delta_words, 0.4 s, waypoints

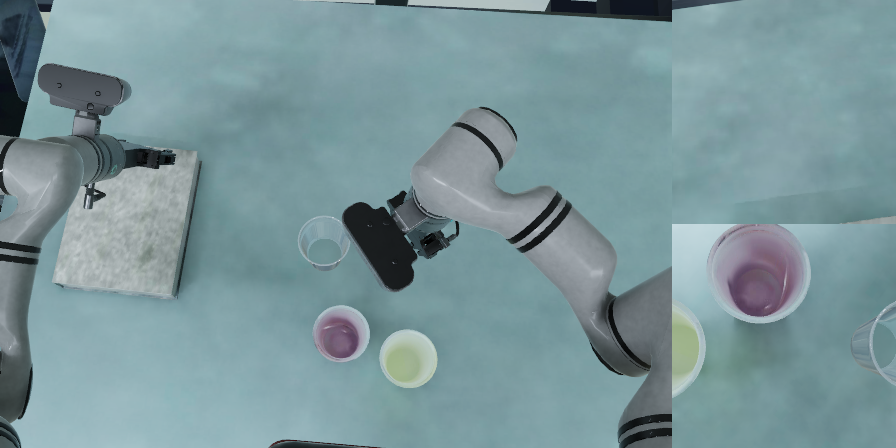R 95 847 259, -6 99 9, -56 -10 82, 26. L -277 888 394, 8 89 45, 98 3 -22, 64. Camera 963, 0 95 31, 100 0 0

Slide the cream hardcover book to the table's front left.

R left 26 down 1 away 6 ccw 5 close 1 L left 9 down 18 away 44 tipnear 1 ccw 7 tipright 2
